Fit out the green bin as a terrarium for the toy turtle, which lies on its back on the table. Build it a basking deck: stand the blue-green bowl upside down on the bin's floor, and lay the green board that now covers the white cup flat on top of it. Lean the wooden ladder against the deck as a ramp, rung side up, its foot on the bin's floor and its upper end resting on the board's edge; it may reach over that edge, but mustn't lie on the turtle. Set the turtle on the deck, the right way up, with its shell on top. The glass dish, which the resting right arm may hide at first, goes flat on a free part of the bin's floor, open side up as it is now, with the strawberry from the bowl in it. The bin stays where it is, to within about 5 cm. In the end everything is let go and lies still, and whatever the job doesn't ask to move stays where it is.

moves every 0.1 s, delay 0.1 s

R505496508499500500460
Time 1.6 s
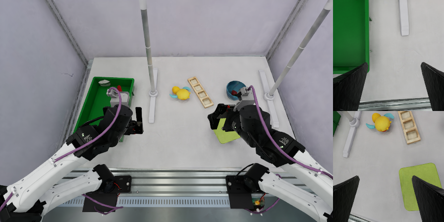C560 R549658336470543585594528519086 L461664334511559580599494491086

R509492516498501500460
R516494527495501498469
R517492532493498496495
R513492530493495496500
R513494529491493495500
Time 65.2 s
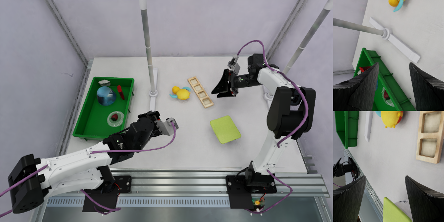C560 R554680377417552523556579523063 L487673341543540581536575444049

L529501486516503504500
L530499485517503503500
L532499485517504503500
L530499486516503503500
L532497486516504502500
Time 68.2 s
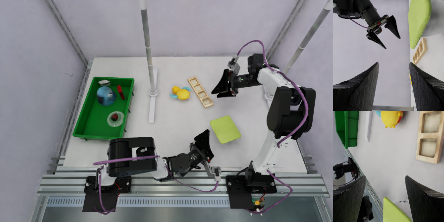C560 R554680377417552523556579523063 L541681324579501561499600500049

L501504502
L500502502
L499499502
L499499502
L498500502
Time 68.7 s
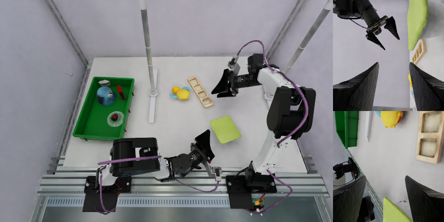C560 R554680377417552523556579523063 L542682325579500562500600500049

L499502501
L499502501
L499502500
hold
hold
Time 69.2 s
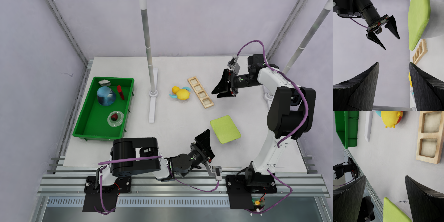C560 R554680377417552523556579523063 L542682325578500562500600500049

L503507502
L505513504500499501500
L513521511
L519525517500498500500
L524518521
L525511521
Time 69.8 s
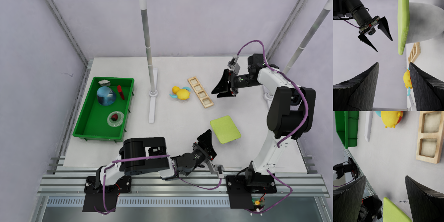C560 R554680377417552523556579523063 L546690329577502564498600499049

L522502515
L520500510
L513504503500503502500
L508507499499503504500
L505508497499503504500
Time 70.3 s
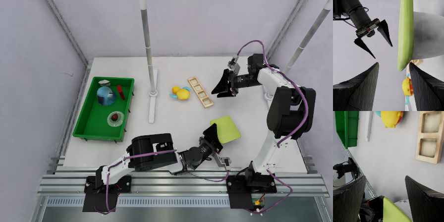C560 R554680377417552523556579523063 L552690335575497566503600500049

L504507497499503504500
L504506497499503503500
L504506497499503503500
L503504498500503502500
L502503498
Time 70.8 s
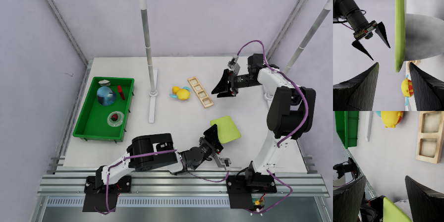C560 R554680377417552523556579523063 L553691335576500565501600500049

L501501499500501501460
L500501500500500501460
L500501501500500501464
L500499501500500500491
L500499501500500499492
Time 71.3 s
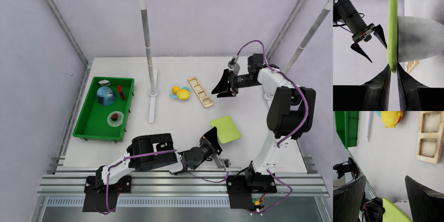C560 R554680377417552523556579523063 L553692335577501564499600499008

L500499501500499499493
L500499501500499499493
L500499500
L498484500501499498493
L497470500501500496493
L494460497500498496493
L492450495500497496493
R494499501502499498500 L479447501499493495493
R488498502504498497500 L467454508498489496493
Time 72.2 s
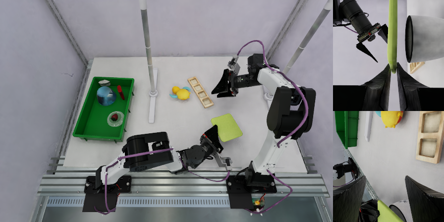C560 R554680377417552523556579523063 L553683335576499565501600499008

R486497503505498496500 L462467512497488498493
R480495505507497493500 L457477514497487500493
R477494508508498490500 L453482515496487500493
R476491511510498488500 L447483517496487500493
R483489512510500490500 L459484512498490498493
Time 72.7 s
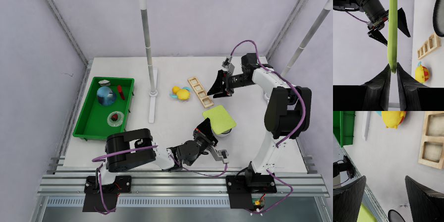C560 R548682376419556520559576527063 L541675339569502573501600497008

R483490515511500489500 L460484512498490498493
R481495516511500487500 L459487512498491498493
R475496517511500485500 L451488513498490499493
R479496515510500488500 L460487511499492498493
R481497515509500488500 L460486510499491497493
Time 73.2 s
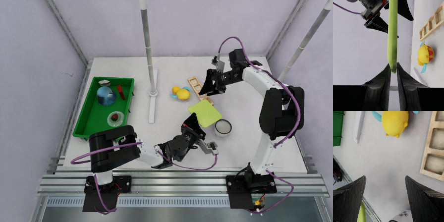C560 R540682379427565521567565536063 L527672344560504580501600494008

R483499517510501487500 L459490510498492498493
R479498519511501485500 L451492511498491499493
R481500513508500488500 L461491509498493499493
R481502513507501487500 L462491509499493498493
R485504514507502486500 L461494509498493499493
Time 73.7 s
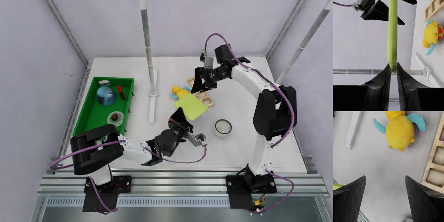C560 R532681382435572525573551546063 L513669349552505585503600492008

R482504516509501484500 L452497511498492500493
R478504513509500484500 L448496513498491500493
R479504512509500484500 L450495511498492499493
R483505512509500485500 L453497510498493499493
R487506513509500485500 L454500510498494500493
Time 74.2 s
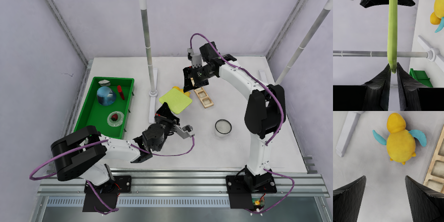C560 R523682386446579530578535551063 L496668355541507591505599491008

R488506514509500485500 L454501510497494500493
R488506514509500485500 L455502510497494501493
R488506513508500486500 L456503509497495501493
R489507511508500487500 L456505509497495501493
R491507511508500488500 L457507509496495502493
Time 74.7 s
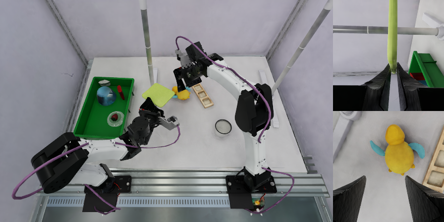C560 R516684389456583534581519556064 L478667362530508595506599489008

R494508511507500489500 L458508509496495502493
R495508512507500490500 L459507509496496501493
R495508513507501491500 L459508509496496501493
R497508512506501492500 L460506510497496501493
R497507512506501493500 L462502511498496501493
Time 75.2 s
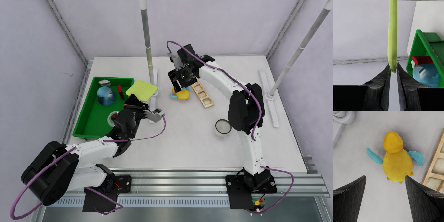C560 R514689392464586537581509558064 L459668368518513597507599486008

R498505512506501494500 L464500512499496500493
R498504511506501495500 L464501513498496501493
R498502510505501496500 L465501515498497501493
R497501509505501498500 L465502517498497501493
R496498509505501498500 L478499514
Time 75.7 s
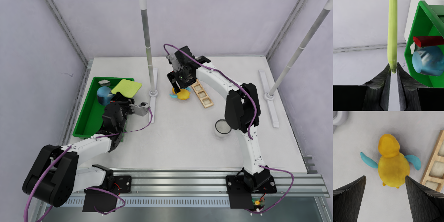C560 R514692394468587538581504558064 L441671373507518598509598482008

R496499508505501499500 L479499514499499502493
R496499509505501499500 L476497514500498502493
R496500509505501499500 L467496517500496502493
R496500509505501499500 L473495513501496502493
R496500510505501499500 L475496513501496502493
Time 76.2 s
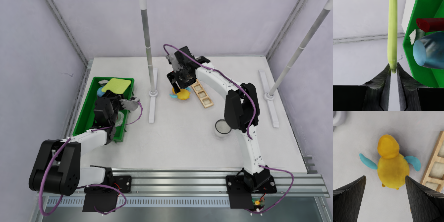C560 R514693394469587538581504558064 L426673379498522597512597478008

R495499510505501499500 L475498514500497502493
R495499510505501499500 L467499518500495502493
R495497510506501499500 L472496513501495503493
R495497509506501499500 L474499513501495503493
R495497510506501499500 L477501513502495503493
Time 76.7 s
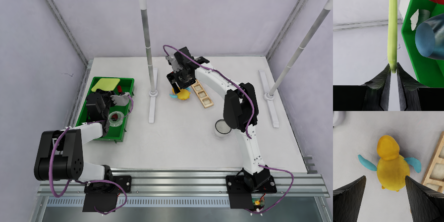C560 R513694394469587538581504558064 L415677383490526596514596475008

R495497510506501500500 L474503515502494503493
R495497510506501500500 L479497511503495503493
R495497510506501500500 L487496509505496503493
R495497509505501500500 L494494508506497503493
R495498509505501499500 L495498507505496503493
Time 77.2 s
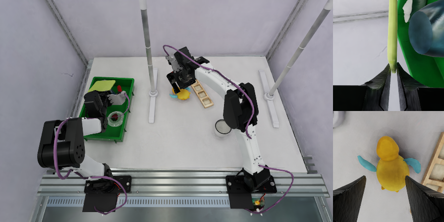C560 R513694395469587538581503558064 L408683385484530594515595472008

R495498508504501499500 L494499505504496503493
R496498506504501500500 L495493505505496503493
R497497504 L496492505506497503493
R500497502 L497492505506498503493
R502498500 L497494504506498502493
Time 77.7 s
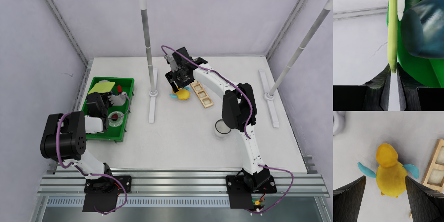C560 R512694397470585542582500558064 L407688386481532593515595471008

R502499498 L497495504506498502493
R502499497 L498495503506499502493
R502500497 L499493502506499502493
R502500497 L499491501505499502493
R502499498 L499489501505499502493
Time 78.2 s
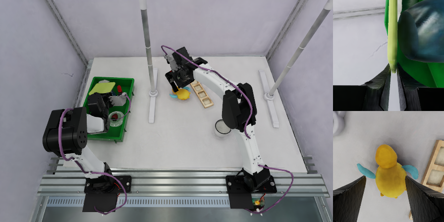C560 R512694398470585543582500558064 L406689387480530593515595473008

R501497499 L500491500504499502493
R501496499 L500491500504499502493
R500496500 L500492500504499502493
R500496500 L499493499503499502493
R500494501 L499496499
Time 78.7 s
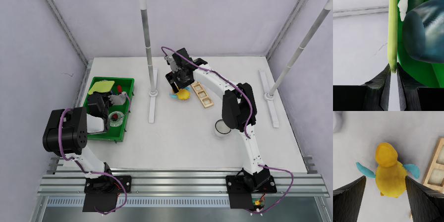C560 R512695397470586542582500558064 L406688388479527594515596476008

R500494500 L500500498
R500494500 L500502498
R500495500 L500503498
R500495500 L501503498
R500496500 L501503499
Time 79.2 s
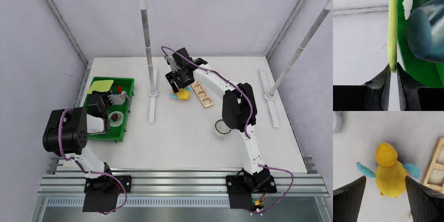C560 R512694397470586542582500558064 L405687387478525594514596477008

L501502499
hold
hold
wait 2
R500511500499500499500 L500504500501500500493
R499520500 L499507499502499500493
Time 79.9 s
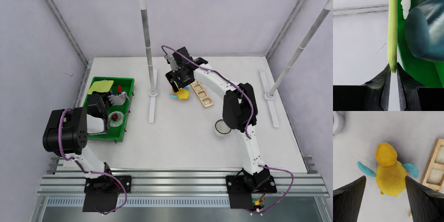C560 R512694397470585543582500558064 L405687387478526594514596477008

R493528508501500499500 L499509499
R487533517503500500500 L499509499
R483534524504500501500
R482541525503500500500 L499498501
R484541521 L499497501
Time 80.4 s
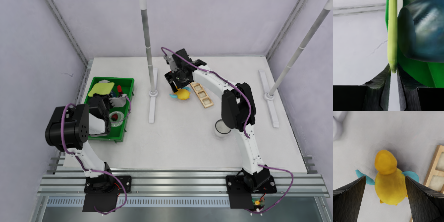C560 R510698400469584545582500558064 L405691386477525594514596477008

R487535516 L499497501
R490525512 L499498501
R491518509
R493516506 L499499501501500500514
R494517505 L500500501501500500509
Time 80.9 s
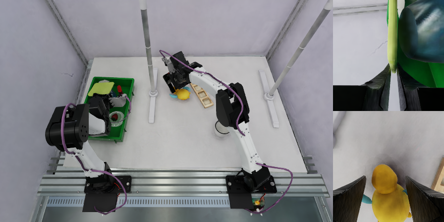C560 R508703404468583546582500558064 L405690387477524594513597479008

R494519504 L500501501500500500519
R495519503 L500503500499500500509
R495518502 L500504500499500499518
R497514500 L500504500499500499511
R498505500500500499460 L500504500499500500508
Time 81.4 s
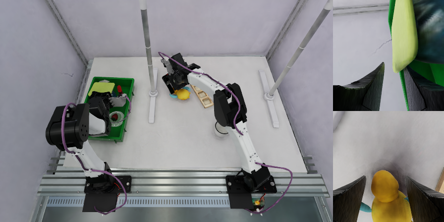C560 R507708405469584545582499558064 L405690387477523595513597479034

R499497502501501500460 L500504500
R500495503501501501460 L502503493
R500496502501500501460 L504502485
R500498501500500501460 L506500476500500498500
R500499500500500500460 L508495473
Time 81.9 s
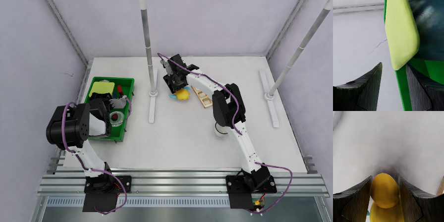C560 R506708405470584546582498557042 L405693384477526594514596477038

R500493500 L510472480506502496500
R500488501501500501490 L511455487510503495500
R501483500 L511447491511503493500
R502486498 L511461492507504493500
R504484498499500501490 L516474490502505492500
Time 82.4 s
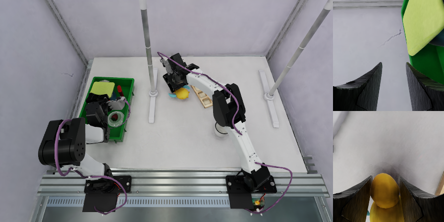C560 R506707406469583547582498557042 L407679378478515596515598489038

R506482499497501501490 L520482488498507490500
R508481498496502501490 L524479486497508489500
R509483498496502501490 L521480488498507490500
R508490492492502503490 L524484487496507489500
R509496486487503504490 L529488486494508487500
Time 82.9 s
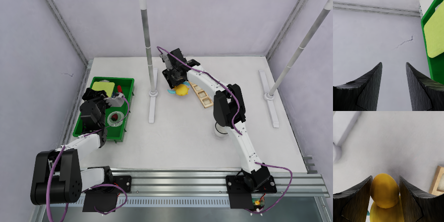C560 R505700407468581549583499556042 L413665373484509598522597495038

R507494483485504507490 L533482483494509486500
R504495485486503507490 L528480485496507487500
R503497480485503507490 L528484484496507487540
R501494477484503508490 L531493482493507486540
R500491475484503510490 L536495478493508485535
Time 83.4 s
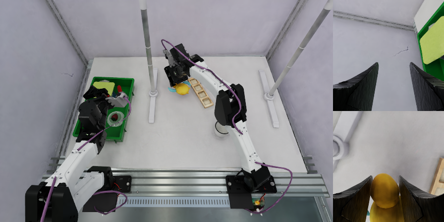C560 R506696405465583543585510552042 L424657367495510599533594492063

R500491478486503509490 L529491480495506487509
R500492476485504509490 L528492480496505487506
R501491472483504509490 L530497479495505487500
R500490468481504510490 L536498476495506487500
R502490472484503509490 L526496482497504490500
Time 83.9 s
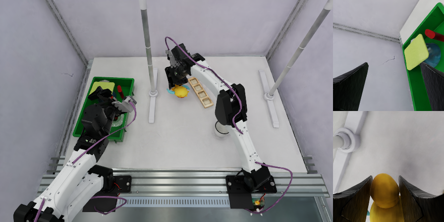C560 R504696400459585533586524545042 L438654360509513599544588485085

R501488472484503509490 L522501482497502490500
R500486471484504510490 L522507483496502491500
R498481470483504512490 L529513479496504491500
R497479468482504513490 L536515477496507491500
R496476469482505514490 L535520478496506492500
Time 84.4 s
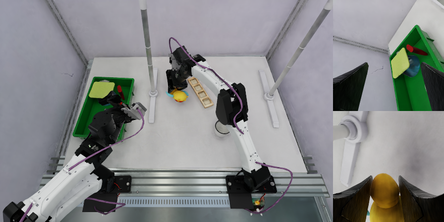C560 R503698393453586521586538535042 L452654353521512597551583479085

R496474469482505513490 L532519481497504493500
R495473469482505513490 L532517483499504493500
R494472470481504514490 L532515485500504493500
R495474469481504514490 L531513487501505493500
R494473469480504514490 L533512488502506493500
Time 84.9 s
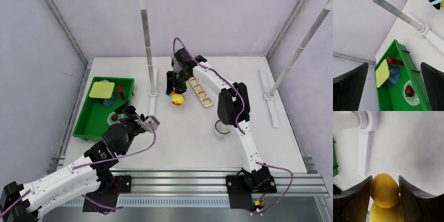C560 R500696387444582510582553521042 L468660346534512593552580471085

R494472469479504514490 L535510488503508492500
R493470474482504514490 L532506490504508492500
R492469472479504515490 L534505493504510492500
R492470471477504515490 L535504495505511492500
R493470476481503514490 L530502497504510493500
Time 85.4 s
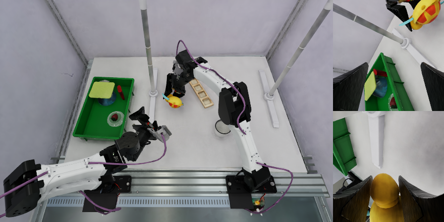C560 R496694380436577498576564503042 L481667342545509589551579466085

R490473474479502514490 L529497502505511494500
R489477473477501513490 L526489507505511494500
R490478475479501512490 L523488508505510495500
R491478477481500512490 L518490507504508497500
R492479479482500511490 L515489505503506497500
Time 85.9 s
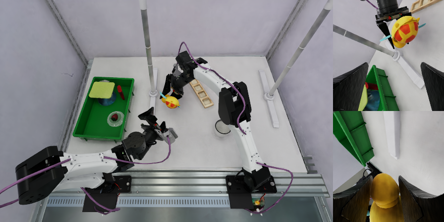C560 R492689376427567488568572486042 L490670343555506584549578462085

R492480479484499510490 L514489504503505497500
R493482480486498509490 L512490505502504498500
R493483481487498508490 L511490505502503498500
R493483481488498508490 L510490506502503498500
R493483480488497508490 L510490507502502498500
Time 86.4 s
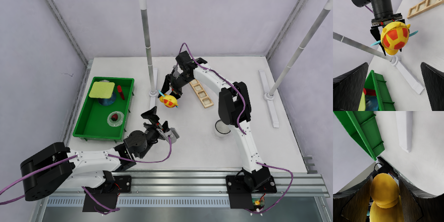C560 R490686374423561484563574478042 L492671344557505582548578461085

R494483481489497508490 L510490508502502498500
R496486482490497507490 L509489507502502498500
R498488483491497506490 L508488505502502498500
R499489484492497505490 L506489503502502498500
R500490485493497505490 L506490503
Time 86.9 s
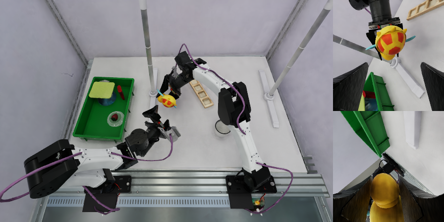C560 R488684373421558481561575475042 L494671346558505582548578461085

R500490485494497505490 L506490503
R500490485494497504490 L505490503
R500489487495497504490 L505492502
R499485491497498504490 L503496501
R500486494498499503490
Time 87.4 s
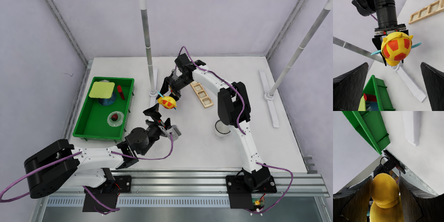C560 R488685370420555477559575472042 L495669346559503581549578461085

R501489496
R501492497
R501496499
hold
R501504500
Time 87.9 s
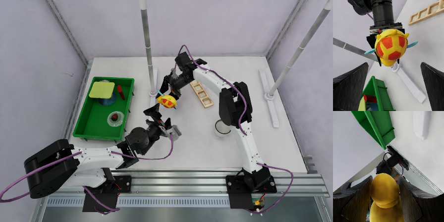C560 R488681369418552476557577472042 L495668346559503580549578461085

R501505501
R500504501
R500504501
R500504501
R500504501
R500504501
R500504501
R500504501 L500500503499500499500
R500503501 L501498505498500498500
R500503501 L506497512497500496500
R500503502 L511497516496500495500
R500503502 L514499517496501495500
